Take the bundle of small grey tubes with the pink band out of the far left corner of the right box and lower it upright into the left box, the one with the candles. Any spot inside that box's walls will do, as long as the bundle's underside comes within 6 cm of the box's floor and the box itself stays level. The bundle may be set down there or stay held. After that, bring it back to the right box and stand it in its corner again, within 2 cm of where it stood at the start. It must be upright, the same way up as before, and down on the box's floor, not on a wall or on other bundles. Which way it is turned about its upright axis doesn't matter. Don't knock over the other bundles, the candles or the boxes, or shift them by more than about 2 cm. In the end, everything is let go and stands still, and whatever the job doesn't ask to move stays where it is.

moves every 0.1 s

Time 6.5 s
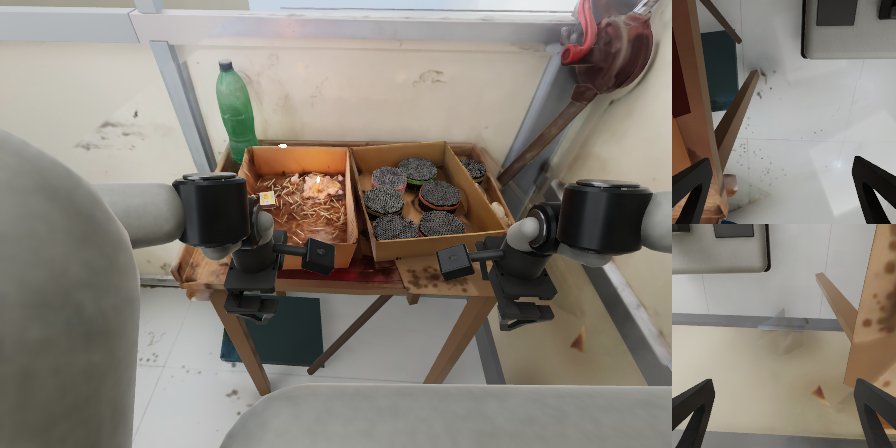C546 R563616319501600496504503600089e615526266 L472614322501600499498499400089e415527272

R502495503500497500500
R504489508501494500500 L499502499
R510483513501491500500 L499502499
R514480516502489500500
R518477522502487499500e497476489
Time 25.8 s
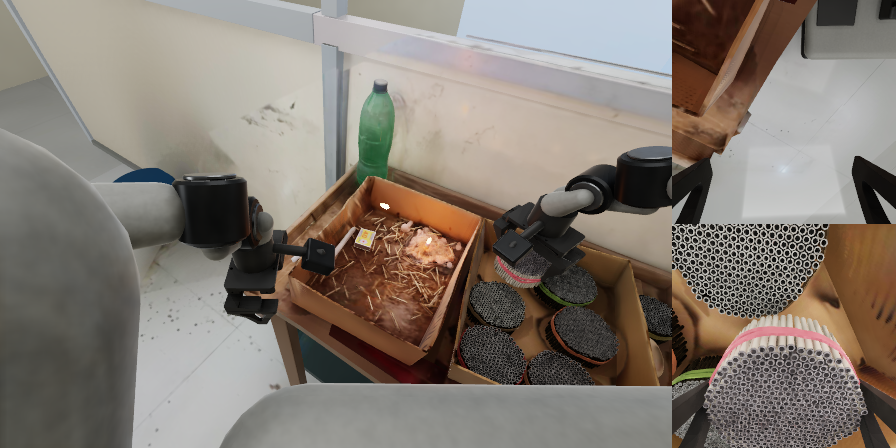C546 R587625346500600499445501583086e616530273 L473616322501600499499499400089e417528271

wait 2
R501502501
R500504500
R500506500
R500505500
R500505500
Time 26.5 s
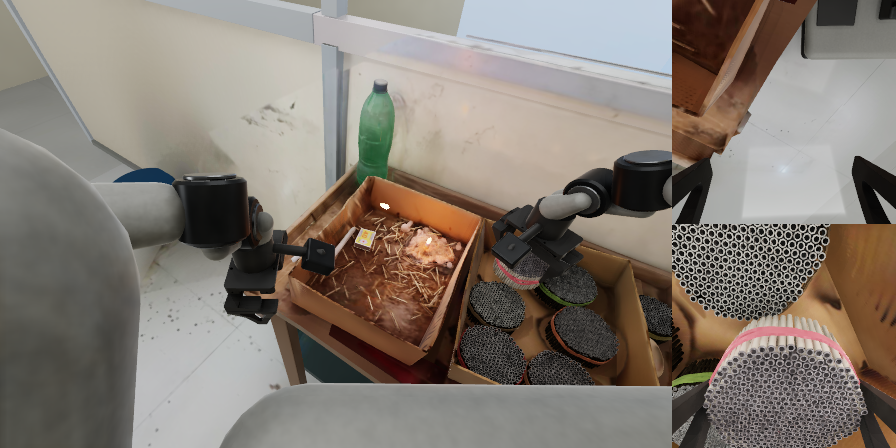C546 R587626346500600499445501583086e616531273 L473616322501600499499499400089e417528271

R500505500
R500506499
R500506499
R501506499
R500506500
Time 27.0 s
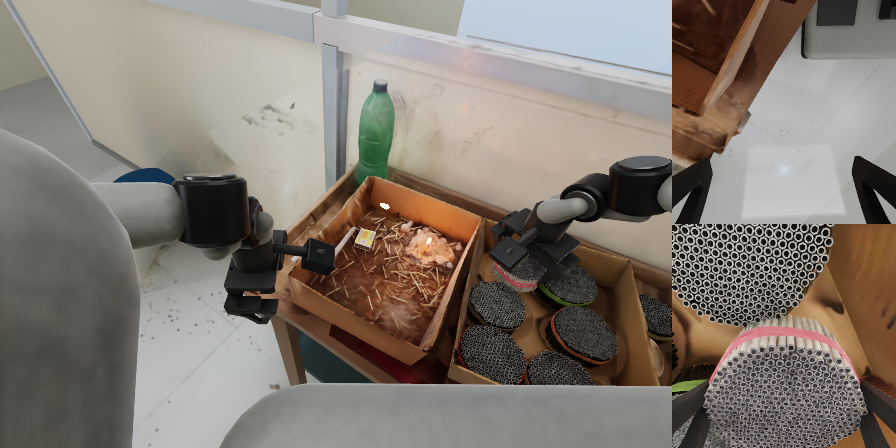C546 R587629346500600499444501583086e616532274 L473616322501600499499499400089e417528271

R500506500
R500505500
R500505499
R501505499
R500506500
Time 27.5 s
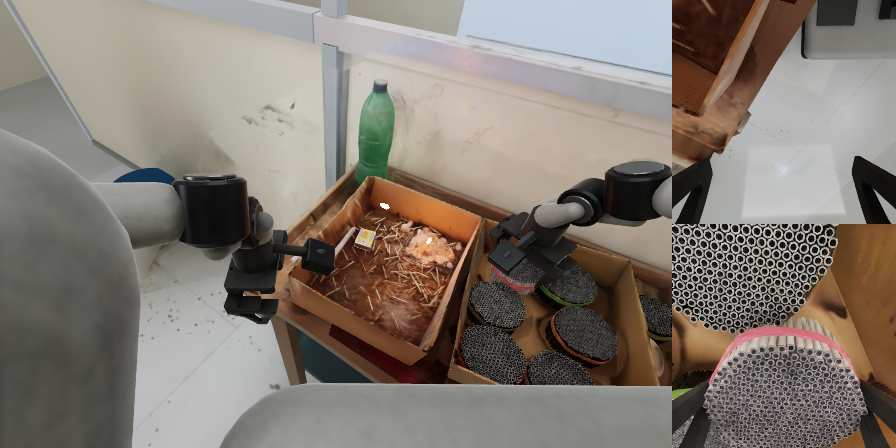C546 R587631346500600499444501583086e616534275 L473616322501600499499499400089e417528271

R500506500
R500506500
R501506500
R501506500
R500505500
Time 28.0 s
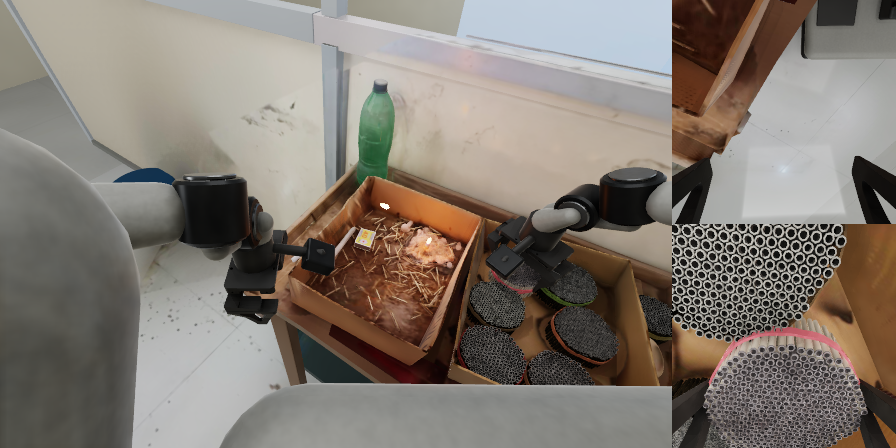C546 R587634346500600499444501583086e615535275 L473616322501600499499499400089e417528271

R500505500
R500505500
R501506500
R501504500
R501504500
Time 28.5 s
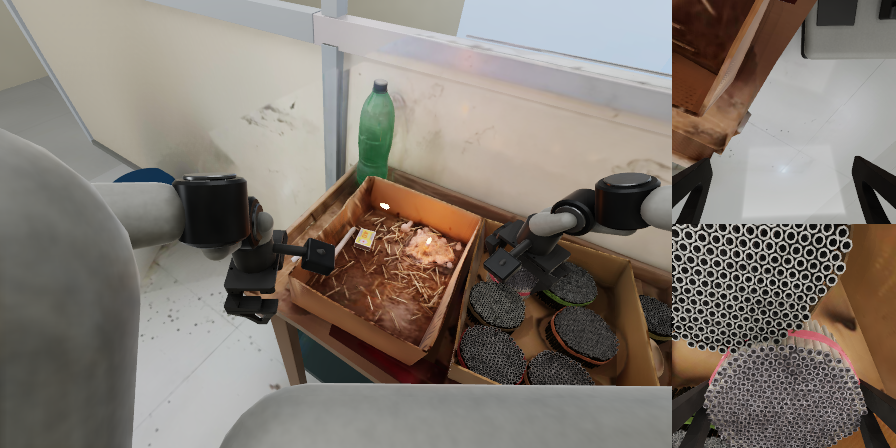C546 R587636346500600499444501583086e615536276 L473616322501600499499499400089e417528271

R501504500
R501504500
R500502500
hold
hold
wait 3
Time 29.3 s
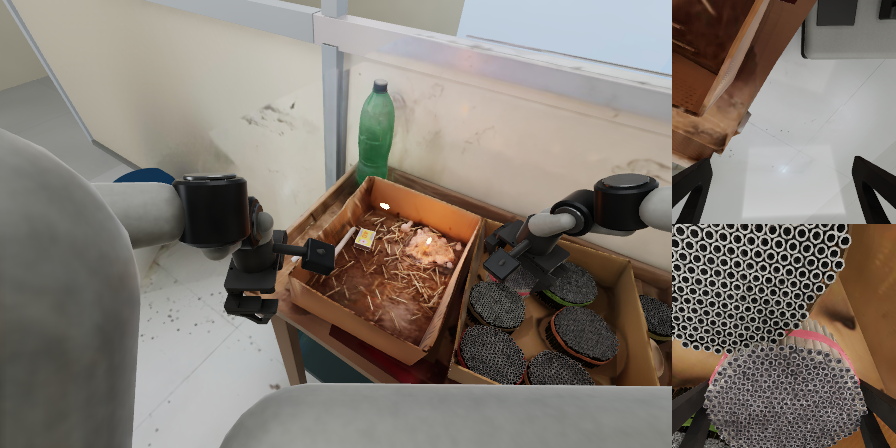C546 R587636346500600499444501583086e615537276 L473616322501600499499499400089e417528271

R501501500500501500514
R501501500500501500506
R500501499500500500505
R500501499
hold
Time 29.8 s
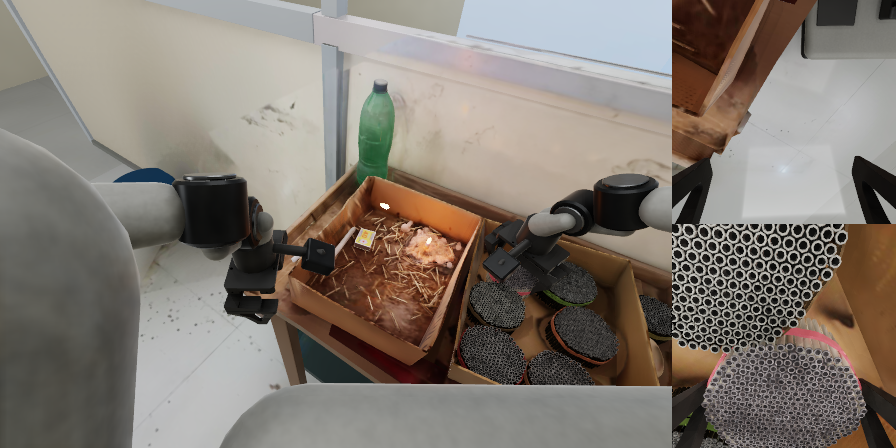C546 R587636347500600500445500583089e615536276 L473616322501600499499499400089e417528271

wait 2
R501498499
R501496498
R500492498
R500489496
R497483496
R495478496
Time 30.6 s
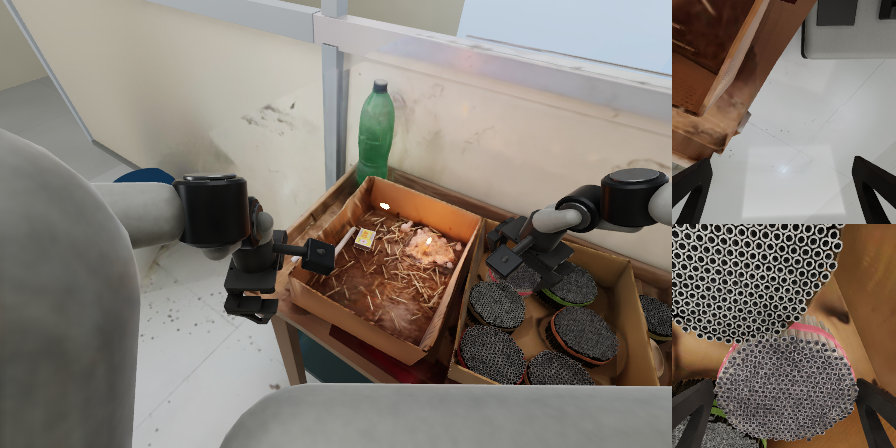C546 R586632346500600500444499583090e616533274 L473616322501600499499499400089e417528271

R493471494
R491465492
R491462492
R492462493
R495468494
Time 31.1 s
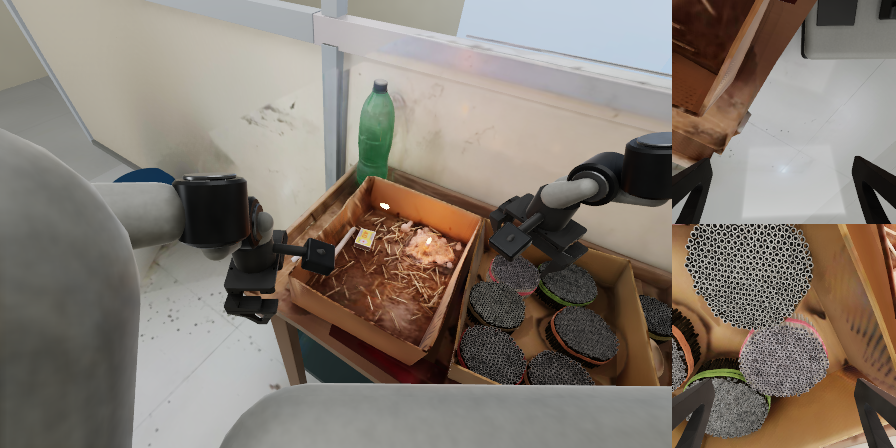C546 R582615343500600501444499583090e616525269 L473616322501600499499499400089e417528271

R496473494
R499486495
R499495497
R500500497
R500500497
R500500497
R500500497
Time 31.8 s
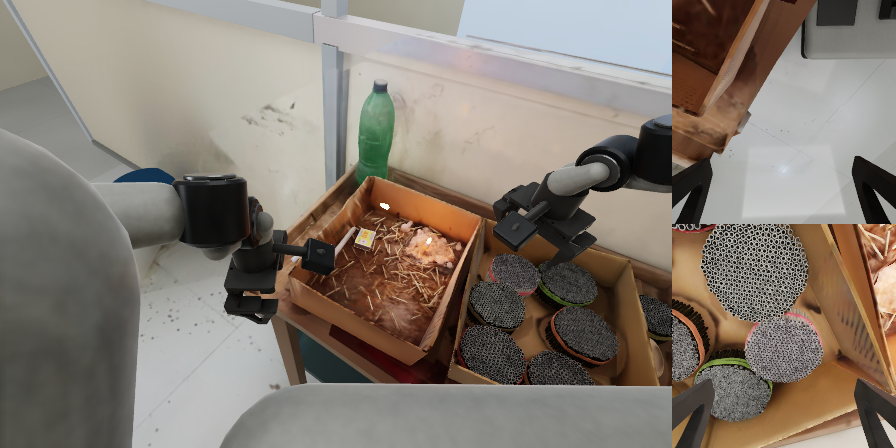C546 R581610342500600501444499583090e617521267 L473616322501600499499499400089e417528271

R499500498
hold
hold
hold
hold
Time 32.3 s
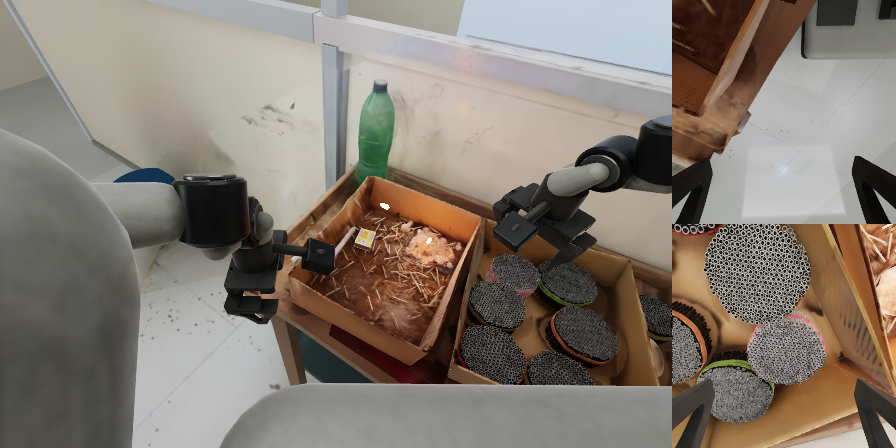C546 R581610342500600500445500583090e617521267 L473616322501600499499499400089e417528271

hold
hold
hold
hold
hold
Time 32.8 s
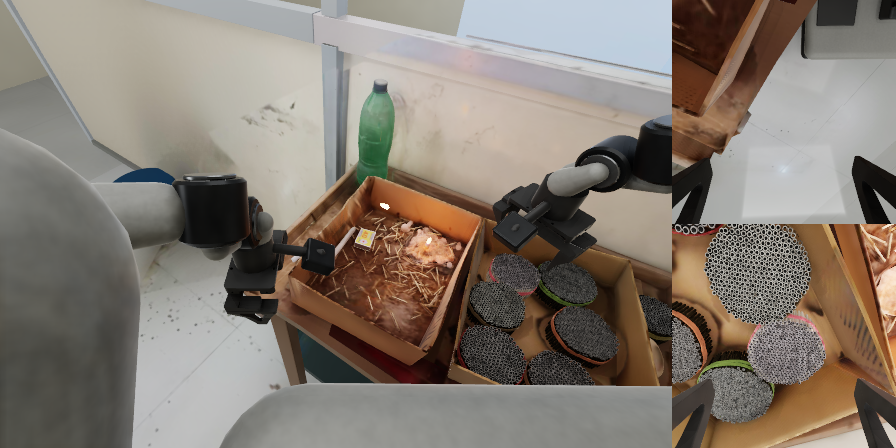C546 R581610342500600500445500583090e617521267 L473616322501600499499499400089e417528271

hold
hold
hold
hold
hold
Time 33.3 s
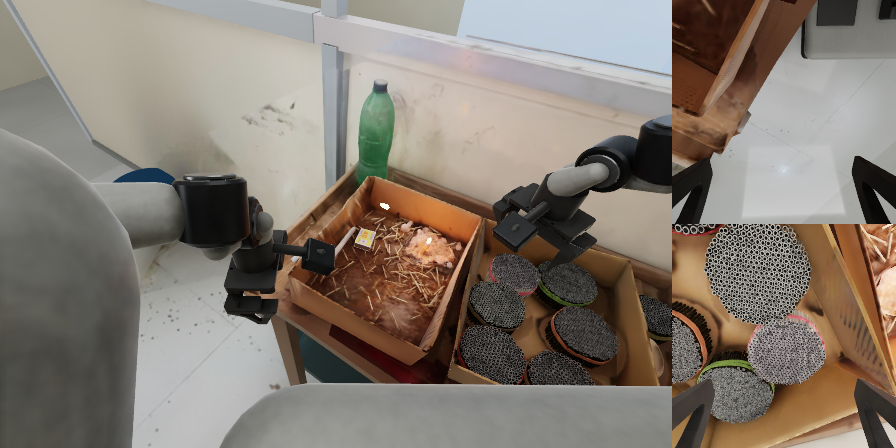C546 R581610342500600500445500583090e617521267 L473616322501600499499499400089e417528271

done
